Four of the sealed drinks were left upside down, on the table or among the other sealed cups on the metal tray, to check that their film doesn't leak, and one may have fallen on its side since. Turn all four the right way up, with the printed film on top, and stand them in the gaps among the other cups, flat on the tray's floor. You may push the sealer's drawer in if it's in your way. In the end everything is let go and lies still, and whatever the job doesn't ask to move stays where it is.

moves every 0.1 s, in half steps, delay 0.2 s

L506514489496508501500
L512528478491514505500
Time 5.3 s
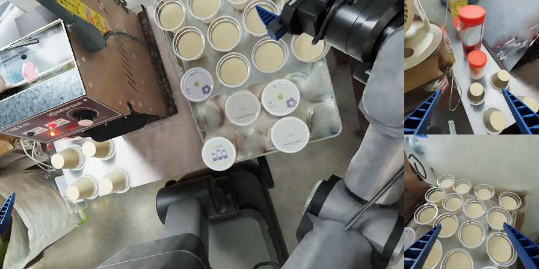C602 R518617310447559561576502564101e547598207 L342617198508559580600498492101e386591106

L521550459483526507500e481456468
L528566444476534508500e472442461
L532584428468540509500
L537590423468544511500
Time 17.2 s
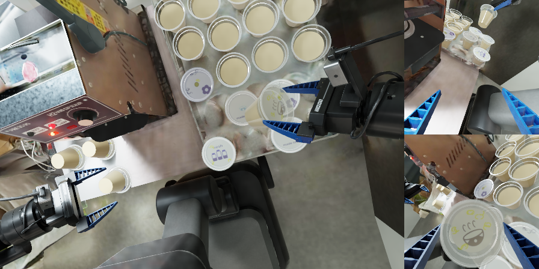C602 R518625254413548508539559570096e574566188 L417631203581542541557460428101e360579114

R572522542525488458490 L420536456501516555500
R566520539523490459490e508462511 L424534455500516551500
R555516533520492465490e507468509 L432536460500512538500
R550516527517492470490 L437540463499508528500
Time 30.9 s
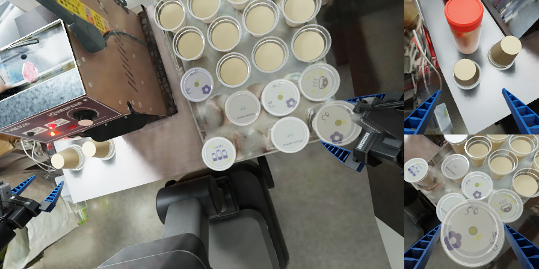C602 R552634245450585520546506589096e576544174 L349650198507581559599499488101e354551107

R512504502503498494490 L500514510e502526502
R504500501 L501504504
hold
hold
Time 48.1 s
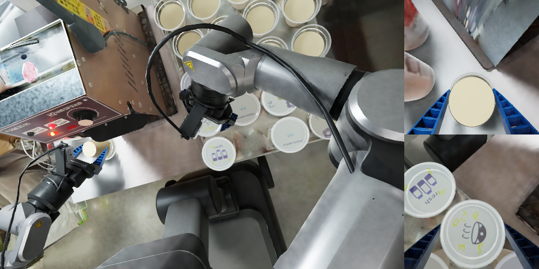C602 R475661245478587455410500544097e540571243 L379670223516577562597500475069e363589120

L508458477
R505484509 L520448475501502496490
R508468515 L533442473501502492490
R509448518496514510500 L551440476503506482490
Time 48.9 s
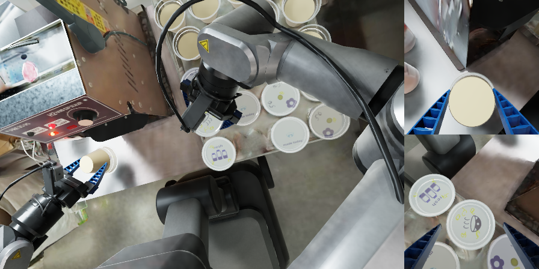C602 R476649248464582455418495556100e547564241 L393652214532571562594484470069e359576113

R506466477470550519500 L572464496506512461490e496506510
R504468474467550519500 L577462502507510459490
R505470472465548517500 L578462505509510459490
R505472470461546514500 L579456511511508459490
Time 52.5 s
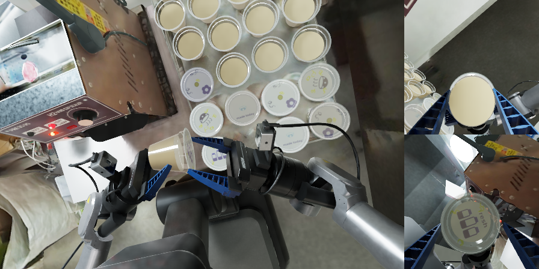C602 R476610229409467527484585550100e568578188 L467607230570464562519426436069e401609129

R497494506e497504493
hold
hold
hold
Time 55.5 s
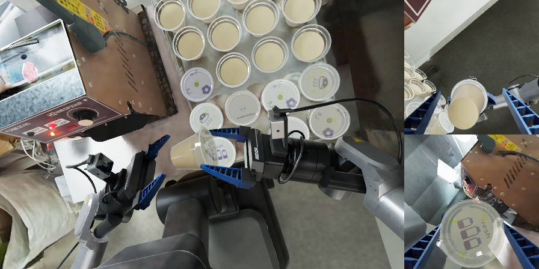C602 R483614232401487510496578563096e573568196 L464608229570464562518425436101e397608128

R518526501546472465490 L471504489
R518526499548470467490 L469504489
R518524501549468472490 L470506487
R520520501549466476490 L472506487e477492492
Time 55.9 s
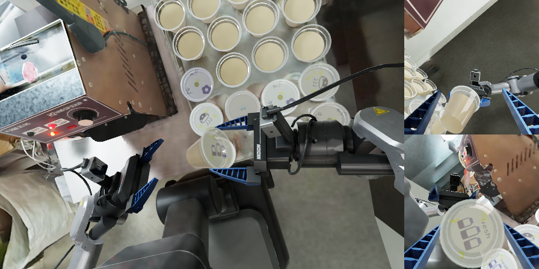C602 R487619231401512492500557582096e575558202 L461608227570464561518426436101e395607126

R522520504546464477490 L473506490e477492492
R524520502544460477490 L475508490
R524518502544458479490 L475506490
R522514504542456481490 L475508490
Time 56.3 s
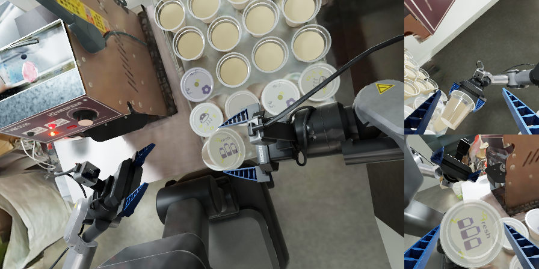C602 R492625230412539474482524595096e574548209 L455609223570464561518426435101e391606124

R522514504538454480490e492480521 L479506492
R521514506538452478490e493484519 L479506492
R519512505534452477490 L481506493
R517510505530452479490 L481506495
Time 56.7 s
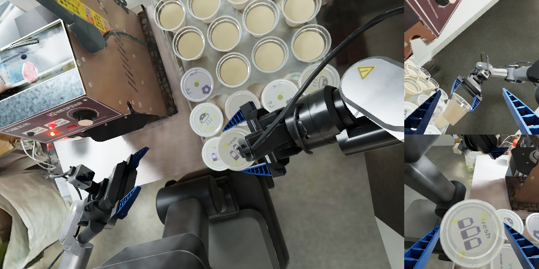C602 R498630229431561461452502588096e572542214 L451610221570464561518426435101e389605123

R517508505526456480490 L483504495
R513508506521462481490 L485504495
R513508504517470483490 L487504496
R512508504514476486490 L488504496
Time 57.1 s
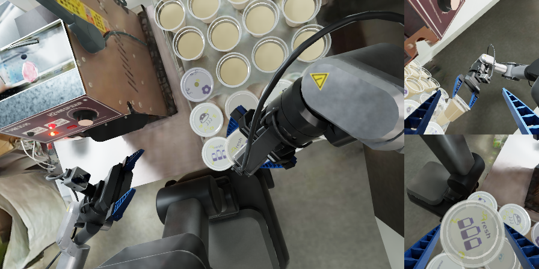C602 R503632229455578456428497569096e571541218 L448610220570464561518426435101e388604122

R516510503510482491490 L490504498
R516510501505488495490 L490504498
R510508502503496496490 L492502499
L496502501
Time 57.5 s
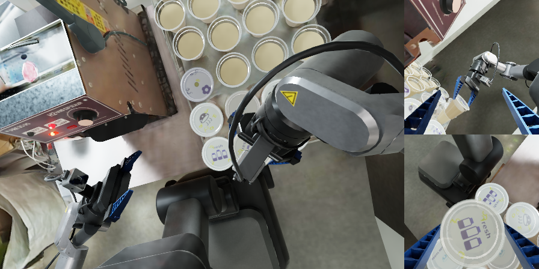C602 R507635228473586457415500553096e570543220 L446611219570464561518426435101e387603121

R495500503
R495500503
R497500504
hold
hold
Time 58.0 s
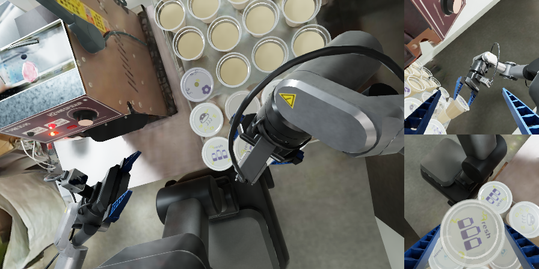C602 R508635228474587457415501553096e570543220 L445611219570464561518426436101e387603121

hold
R500514502
R500528502
R500546498
R500560498
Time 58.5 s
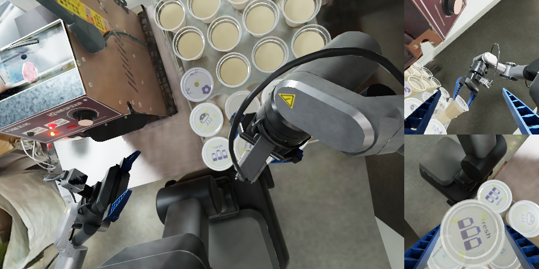C602 R508637229474587458415500552096e570545220 L445611219570464562518426436101e387603121

R498566498
R498564498
R498554498
R498548498
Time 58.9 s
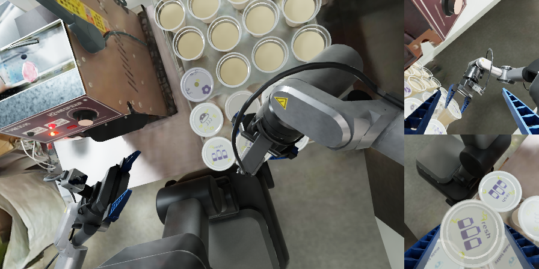C602 R508649229474587458415500553096e569555220 L445611219570464562518426436101e387603121

R498536500
R498526500
R498514502
R498504500
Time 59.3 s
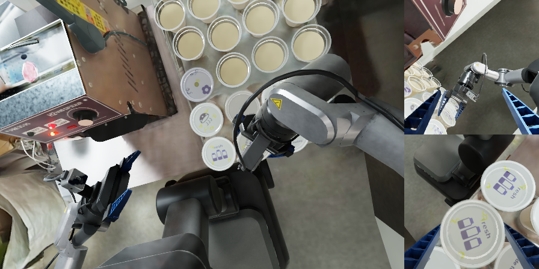C602 R508658229474587458415501553096e567562219 L445611219570464562518426436101e387603121

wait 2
R500502500
R500504500
R498506498
R498506498
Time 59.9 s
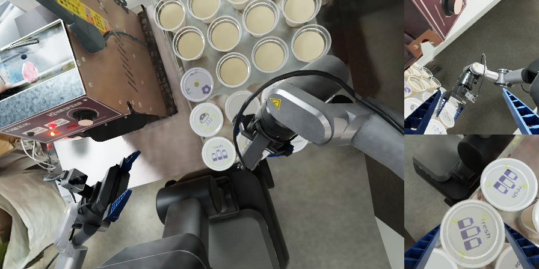C602 R508659229474587458415500553096e567563219 L445611219570464562518426436101e387603121

R498506498
R500506500
R500506500
R500506500
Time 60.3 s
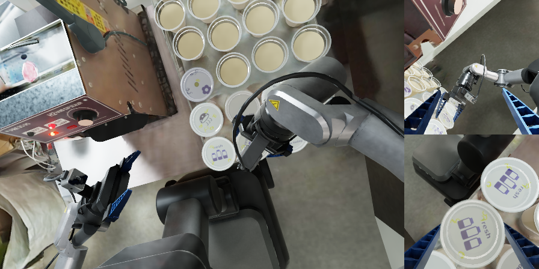C602 R508660228474587458415500553096e567564219 L445611219570464562518426436101e387603121

R500500500
hold
hold
hold
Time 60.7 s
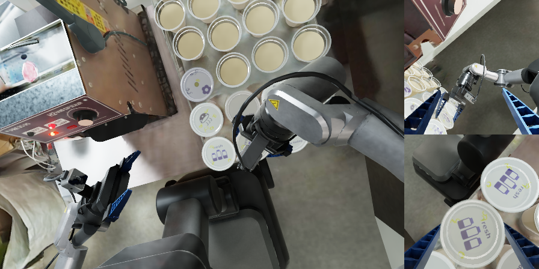C602 R508661228474587458415500552096e566564219 L445611219570464562518426436101e387603121

hold
R502500498500500500514
R500500498500500500505
hold
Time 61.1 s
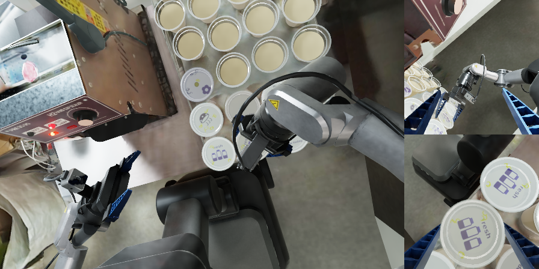C602 R508661228474587458415500553096e567564219 L445611219570464562518426436101e387603121

hold
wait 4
R505488507
R508474513
R516452525
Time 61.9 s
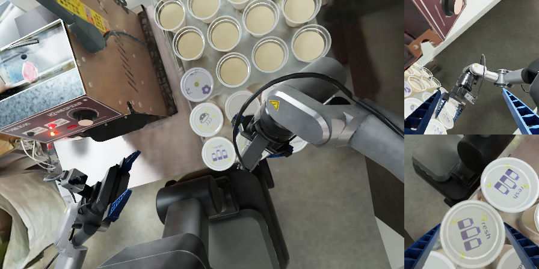C602 R508660228474587458415500553100e567563219 L445611219570464562518426436101e387603121

R519436533
R520434540
R520434538
R519444533
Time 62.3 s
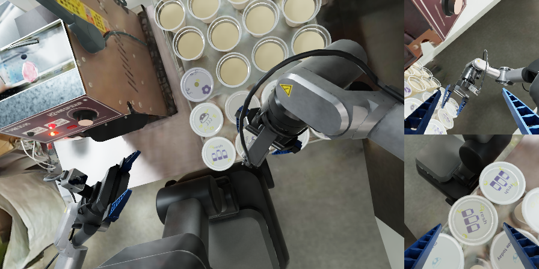C602 R510652232474586457415501553100e568558220 L445611219570464562518426436101e387603121

R515454531
R511464522e498464512
R507472517e496468510
R506486511
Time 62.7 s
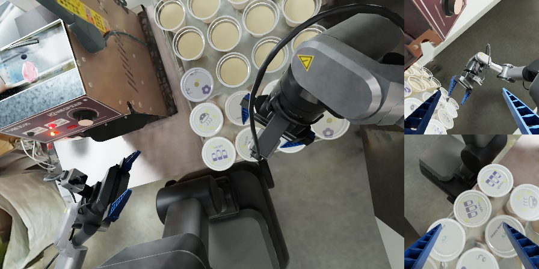C602 R514639238474587457415500553100e569550221 L445611219570464562518426436101e387603121

R503496505
hold
hold
hold
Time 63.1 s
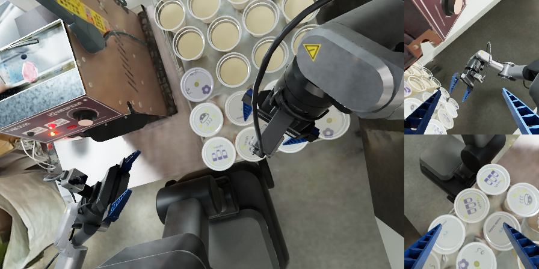C602 R515637240474587458415500553100e568546222 L445611219570464562518426436101e387603121

hold
hold
hold
hold
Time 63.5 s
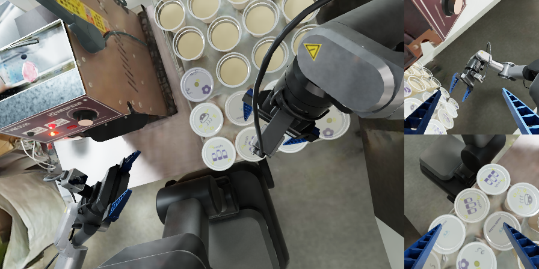C602 R515637240474587458415500553100e568546222 L445611219570464562518426436101e387603121

hold
hold
hold
hold
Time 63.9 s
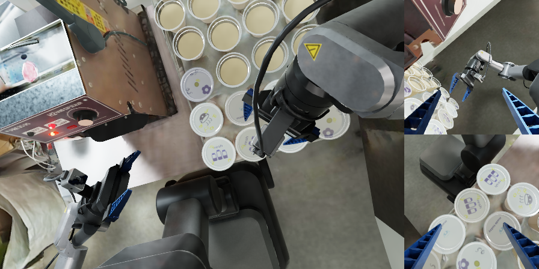C602 R515637240474587458415500553100e568546222 L445611219570464562518426436101e387603121

hold
hold
hold
hold
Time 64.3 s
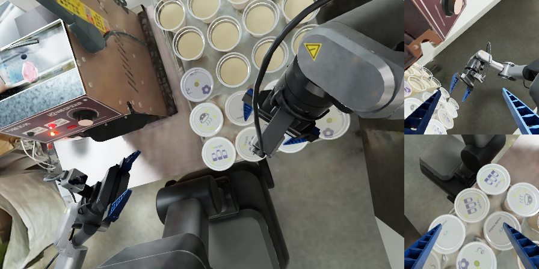C602 R515637240474587458415500553100e568546222 L445611219570464562518426436101e387603121

done
